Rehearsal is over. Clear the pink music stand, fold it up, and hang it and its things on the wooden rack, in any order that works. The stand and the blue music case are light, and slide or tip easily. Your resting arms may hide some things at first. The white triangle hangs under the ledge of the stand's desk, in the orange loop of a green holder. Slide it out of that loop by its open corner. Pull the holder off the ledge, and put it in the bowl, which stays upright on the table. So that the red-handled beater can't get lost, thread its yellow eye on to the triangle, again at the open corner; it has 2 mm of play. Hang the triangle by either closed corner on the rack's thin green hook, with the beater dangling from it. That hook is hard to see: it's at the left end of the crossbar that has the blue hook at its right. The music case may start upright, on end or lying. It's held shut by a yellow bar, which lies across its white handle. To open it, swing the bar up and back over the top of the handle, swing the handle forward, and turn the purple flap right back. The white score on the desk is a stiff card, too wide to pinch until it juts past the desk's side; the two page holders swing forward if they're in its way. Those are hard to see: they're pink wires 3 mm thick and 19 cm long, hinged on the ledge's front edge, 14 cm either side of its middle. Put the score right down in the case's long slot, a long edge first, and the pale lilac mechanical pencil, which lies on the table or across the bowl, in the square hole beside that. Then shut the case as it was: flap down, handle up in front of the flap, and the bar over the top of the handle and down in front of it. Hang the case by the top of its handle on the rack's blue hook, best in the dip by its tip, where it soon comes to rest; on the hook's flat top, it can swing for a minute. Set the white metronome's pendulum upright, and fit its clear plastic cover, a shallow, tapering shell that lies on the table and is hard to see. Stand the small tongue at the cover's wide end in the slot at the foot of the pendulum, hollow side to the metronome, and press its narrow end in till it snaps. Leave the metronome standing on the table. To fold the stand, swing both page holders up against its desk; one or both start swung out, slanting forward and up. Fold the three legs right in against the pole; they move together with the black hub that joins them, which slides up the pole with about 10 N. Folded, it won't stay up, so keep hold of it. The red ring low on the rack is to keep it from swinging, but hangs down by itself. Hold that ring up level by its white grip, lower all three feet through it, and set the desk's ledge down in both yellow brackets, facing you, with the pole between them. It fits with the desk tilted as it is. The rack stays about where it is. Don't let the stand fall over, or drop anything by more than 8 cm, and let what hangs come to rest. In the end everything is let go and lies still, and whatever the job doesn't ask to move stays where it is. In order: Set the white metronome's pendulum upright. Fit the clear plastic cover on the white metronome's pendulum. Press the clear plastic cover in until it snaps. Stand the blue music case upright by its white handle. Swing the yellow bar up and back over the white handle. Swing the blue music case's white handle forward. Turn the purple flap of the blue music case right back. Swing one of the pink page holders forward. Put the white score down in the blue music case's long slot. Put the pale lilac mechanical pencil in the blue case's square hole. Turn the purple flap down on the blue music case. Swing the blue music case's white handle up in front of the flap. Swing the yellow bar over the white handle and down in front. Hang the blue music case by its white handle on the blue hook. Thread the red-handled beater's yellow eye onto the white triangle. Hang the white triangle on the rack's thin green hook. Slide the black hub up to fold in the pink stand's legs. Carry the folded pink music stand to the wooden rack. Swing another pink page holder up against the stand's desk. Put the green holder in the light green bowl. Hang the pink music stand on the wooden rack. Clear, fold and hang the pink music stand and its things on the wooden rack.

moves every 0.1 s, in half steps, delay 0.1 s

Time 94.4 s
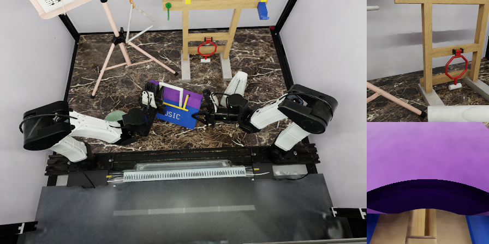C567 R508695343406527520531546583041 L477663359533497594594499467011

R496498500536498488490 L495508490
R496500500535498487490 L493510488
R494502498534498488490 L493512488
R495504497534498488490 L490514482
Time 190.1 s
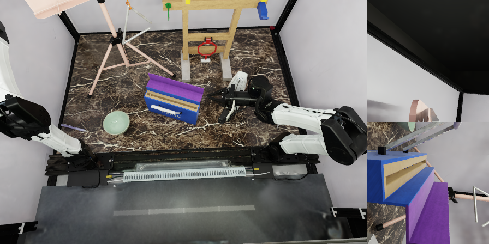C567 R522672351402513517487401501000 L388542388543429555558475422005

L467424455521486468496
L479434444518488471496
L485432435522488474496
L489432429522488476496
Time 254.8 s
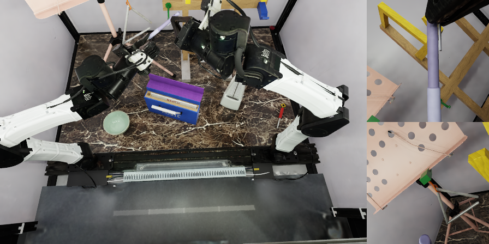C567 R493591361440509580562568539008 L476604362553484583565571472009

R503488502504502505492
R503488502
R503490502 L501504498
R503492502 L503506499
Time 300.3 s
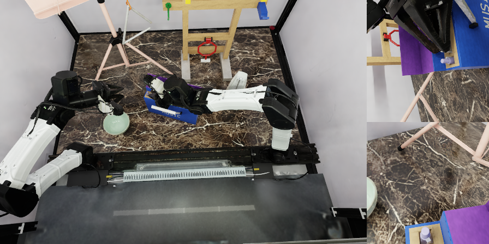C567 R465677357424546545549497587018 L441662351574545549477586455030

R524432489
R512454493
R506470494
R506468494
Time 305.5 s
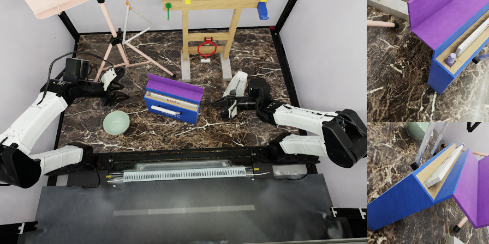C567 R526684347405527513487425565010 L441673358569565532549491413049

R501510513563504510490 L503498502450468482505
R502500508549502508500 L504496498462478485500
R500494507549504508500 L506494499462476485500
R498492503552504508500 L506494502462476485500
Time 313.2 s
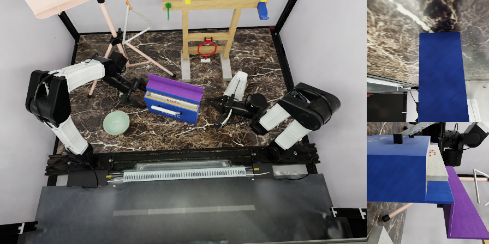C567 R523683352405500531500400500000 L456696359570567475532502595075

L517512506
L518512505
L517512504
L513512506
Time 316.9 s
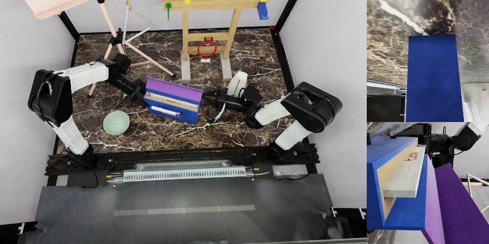C567 R515677355404498528502400499000 L460699359570567475532502595041

R495472492
R493474486
R488478478
R486486474
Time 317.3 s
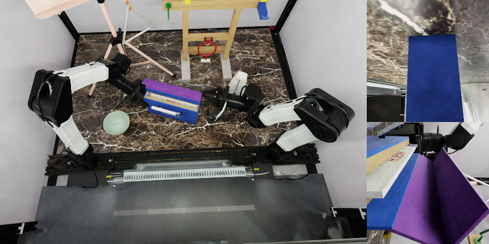C567 R515672354404497529502400499000 L460699359570567475532502595041

R487492472
R488498471
R489502469
R489510469
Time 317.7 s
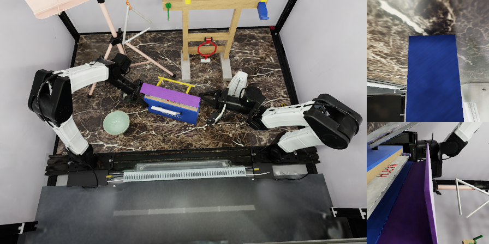C567 R513668349404497528503400498000 L460699359570567475532502595041

R492520468496502495500
R495526478494502494500
R499532480494502494500
R502536482494504494500
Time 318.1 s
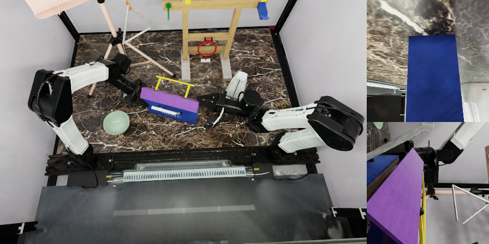C567 R511667346404496528504400498000 L460699359570567475532502595041

R501538479494502494500
R501538479496502495500
R502538482
R501538484
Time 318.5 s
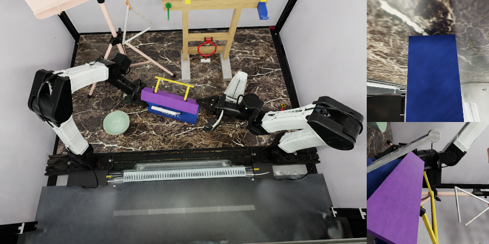C567 R510669343404497528503400499000 L460699359570567475532502595041

R503536485
R502530489
R504524493
R504522493
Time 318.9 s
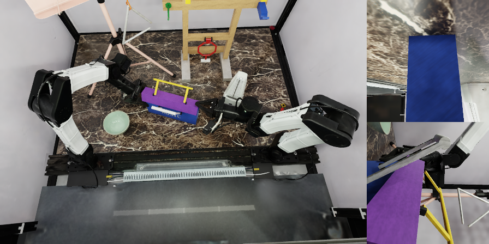C567 R510671342404497528503400499000 L460699359570567475532502595041

R506522494
R504522493
R504522493
R504520493
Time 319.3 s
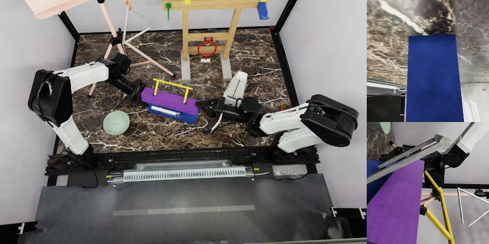C567 R510672342404497529503400499000 L460699359570567475532502595041

R502514497
R503506499
hold
hold
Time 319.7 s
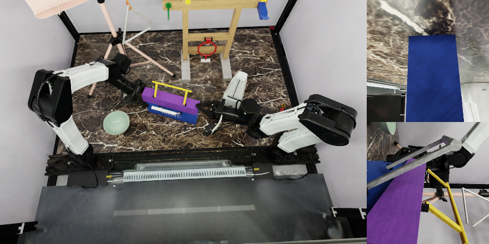C567 R511674341404499529501400500000 L460699359570567475532502595041

hold
R498510496
R497520491
R498518492
R499510494
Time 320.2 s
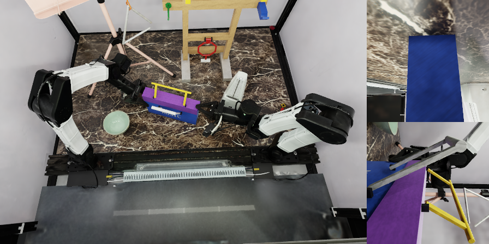C567 R510675341404498529502400500000 L460699359570567475532502595041

R500510496
R499510497
R509496494
R518484490
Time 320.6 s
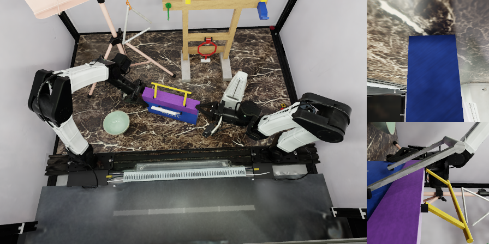C567 R511675341405497530503400499000 L460699359570567475532502595041

R526472489
R531462489
R504464493482500498514
R477470495464500496508
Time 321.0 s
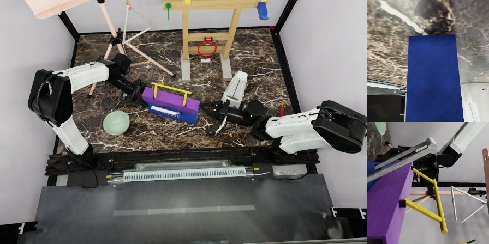C567 R514668338405494529506400498000 L460699359570567475532502595041

R455478500449504494509
R446470503443506496500
R452472505441512495507
R461478506439516491506
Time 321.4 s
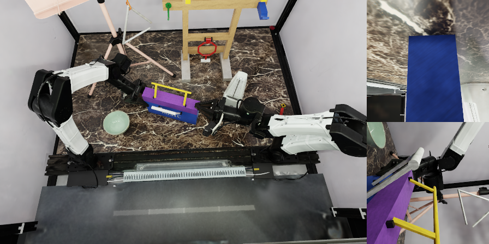C567 R508664337404501529504402517010 L460699359570567475532502595041

R465482503440518490509
R467482500441520488506
R471482498442522486509
R472486496442524486506
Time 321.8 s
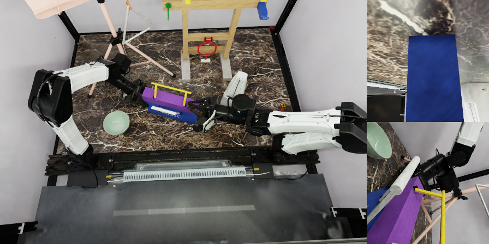C567 R502661335407513533502409542020 L460699359570567475532502595041

R474490495443526485509
R477498492443526485505
R478500490443528485500
R479496489445530486500
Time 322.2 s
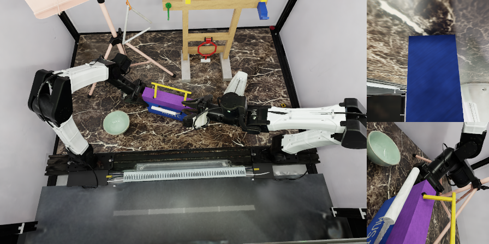C567 R496659332411527536502423563029 L460699359570567475532502595041

R479496489447534487500
R480498490448536488500
R481506493452540490500
R483512496454542490500
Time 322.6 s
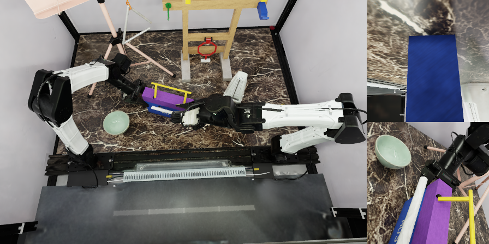C567 R491658329418541539508440579029 L460699359570567475532502595041

R487520501462542489500
R493520507470540490500
R498516511478536493500
R502508511484530495500
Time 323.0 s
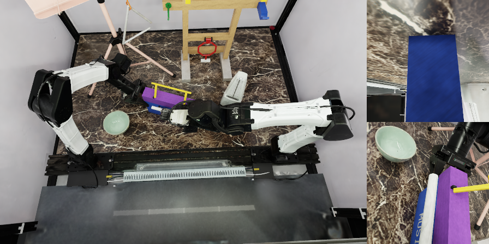C567 R488663328428554544519454587029 L460699359570567475532502595041

R502494511491522496500
R503484509496514500500
R498484511499508502500
R495488511
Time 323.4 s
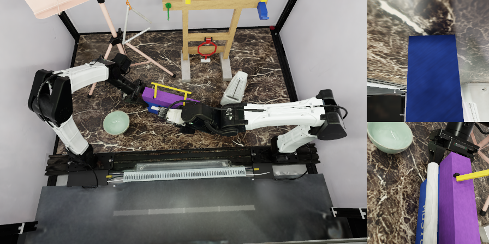C567 R488665328434558548525458587029 L460699359570567475532502595041

R490490512
R486492515
R487486516
R489480514501504506500
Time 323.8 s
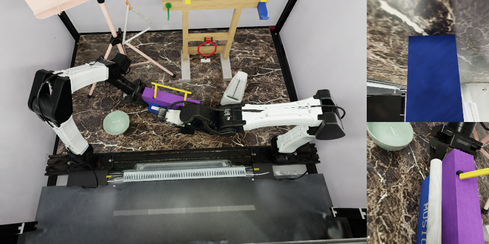C567 R487667328435560548525457587029 L460699359570567475532502595041

R490472512500504507500
R491472511500502507500
R491472511500504507500
R491472511500502507500
R492474509500502507500
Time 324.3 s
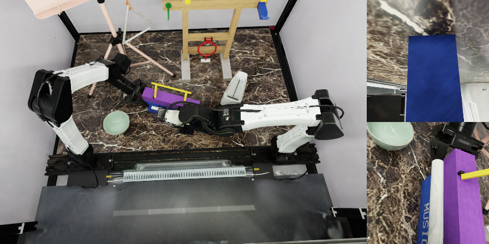C567 R486667328435559548525457587029 L460699359570567475532502595041

R497484508
R500494507
R502498504
hold
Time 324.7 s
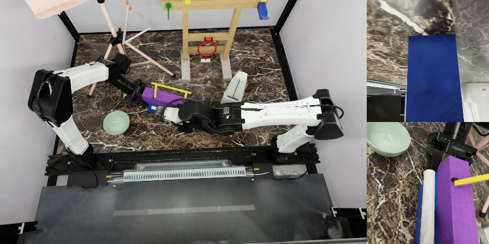C567 R486665329434558548527458587029 L460699359570567475532502595041

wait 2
R492506505
R484512511
R476518515
R472524518
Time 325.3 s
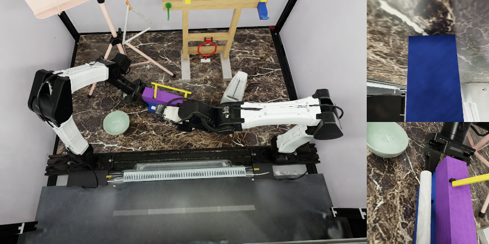C567 R485665331434557549528458586029 L460699359570567475532502595041

R477518509
R484508502
R493494507498496503493
R498490518492496505493
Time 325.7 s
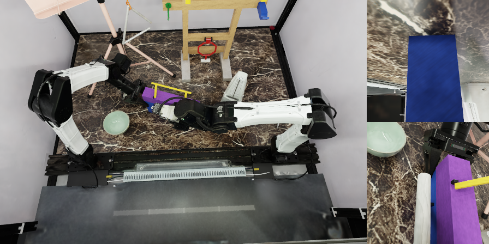C567 R483668333435558549529459587028 L460699359570567475532502595041

R503488528488496504488
R505486532488496504493
R510486533488496504495
R513488532489496502500
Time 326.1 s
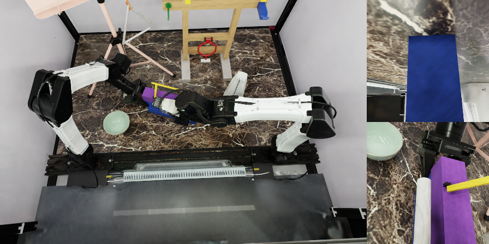C567 R483667337434559546530465589016 L460699359570567476532502595041

R515488531490494501500
R517488530492494502500
R517488530492494502500
R518488528493494500500
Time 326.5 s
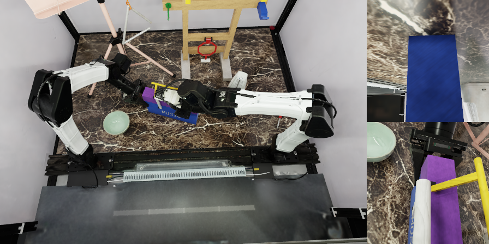C567 R484667343433561542530471591016 L460699359570567476531502595041

R515486517497494501500
R510486507
R515480491
R522472481
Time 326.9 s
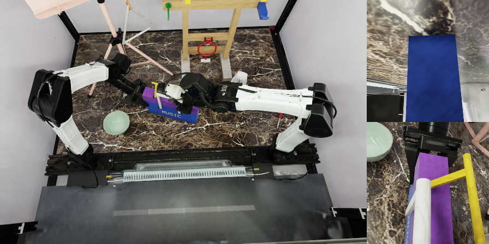C567 R485667346432562539530474592016 L460699359570567476531502595041

R529466474503498499504
R532462468
R535462468503498499507
R534468462
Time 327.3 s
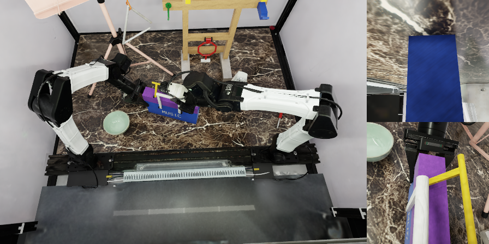C567 R487663345431561540530474592020 L460699359570567476530503595041

R538468474488496507500
R542464487475494513500
R556480505461492516500
R568498520452490512500
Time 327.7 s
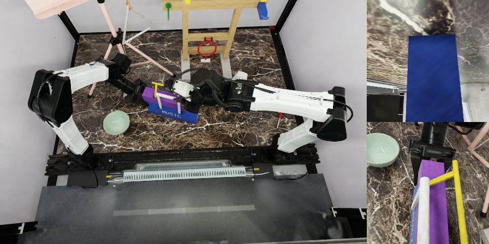C567 R491656343428558537531479593023 L460699359570567476531502595041

R554516509461488506500
R549530491461484501500
R541538477463482498500
R544534476463484498500
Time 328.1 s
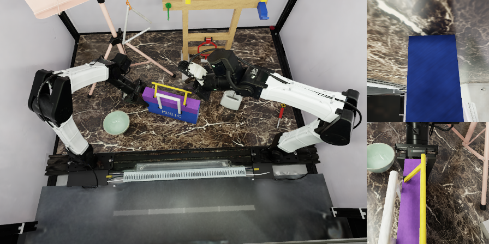C567 R499654351424558529533496594023 L460699359570567476531502595041

R546526484467490500500
R539526480469490499500
R529530474471490500500
R526532474472490499500
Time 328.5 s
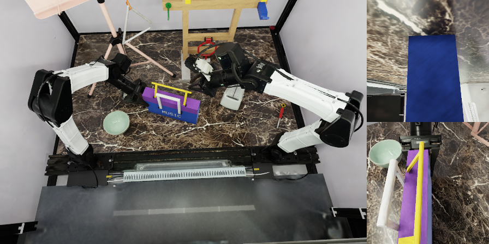C567 R504655353422560521531508595023 L460699359570567476531501595041

R525534476473492497500
R525532476473494497500
R522532476473494497500
R521532475476494496500
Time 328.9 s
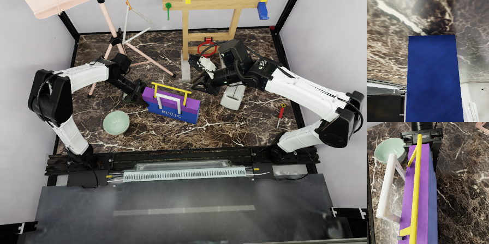C567 R507656353422560515531517594023 L460699359570567476532501595041

R516528475482494495500
R512528474486492496500
R508528472489492495500
R509526475489494495500
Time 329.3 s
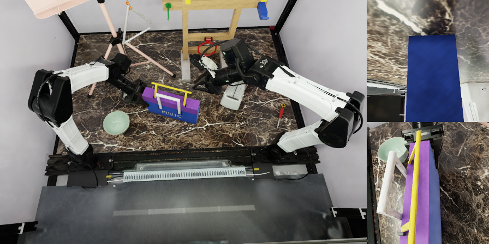C567 R508656353421560513531521593023 L460699359570567476532501595041

R509526475489494495500
R509522479491494496500
R505510484494496498500
R503500492
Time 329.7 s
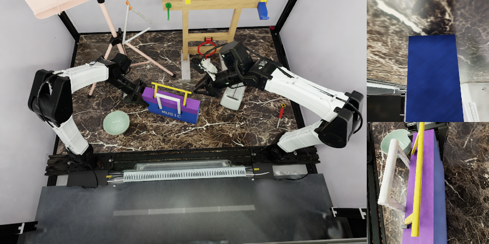C567 R509660351422563508530524592023 L460699359570567476532501595041

R502496497
R500496500
hold
hold
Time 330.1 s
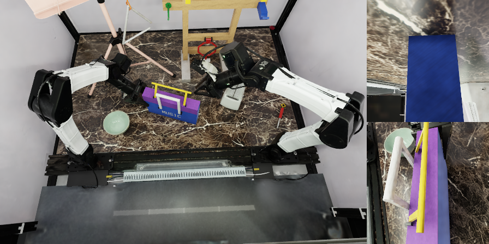C567 R509660350422562507529525592023 L460699359570567476532501595041

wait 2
R498496499
R496490495502504501500
R488496497
R479504499
R470512502
R463520505
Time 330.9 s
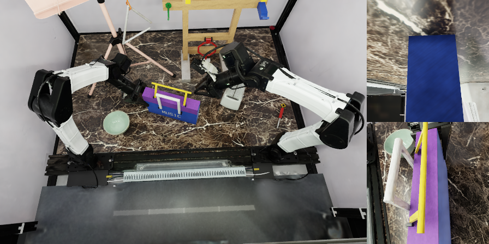C567 R509659349422562508530526592023 L460699359570567476532501595041

R459524509
R459532512
R467524510
R477516509
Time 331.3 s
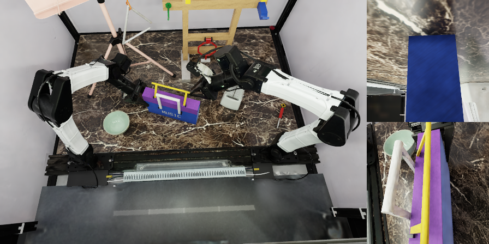C567 R505662349422562508530526592023 L460699359570567476532501595041

R481502500519504496495
R479496489534502491495
R479492477546502487492
R484484477555504485495
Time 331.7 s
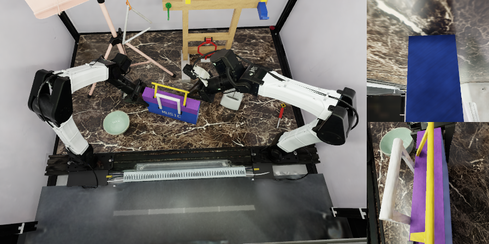C567 R502664347424564511530520593018 L460699359570567476532501595041

R489482481559506486500
R491484487562508485500
R492490490565508485500
R493490493565510485500
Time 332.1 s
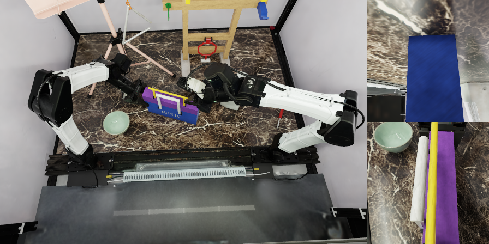C567 R500663340428565524528495596015 L460699359570567476532501595041

R493492493565510487500
R493490496565510487500
R495490497567510488500
R492488497566512490500
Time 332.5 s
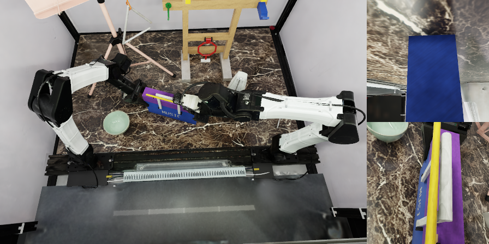C567 R499665335433563540525468592015 L460699359570567476532501595041

R492490497566512490500
R491494496566512490500
R490502501561512490500
R492508505556512491500
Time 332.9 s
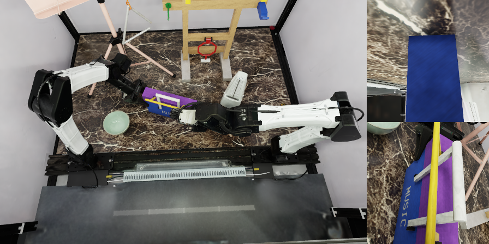C567 R498666331436554555521443579015 L460699359570567476532501595041

R493506507549512491500
R495496511537512498500
R493492507533510497500
R495496504532510499500
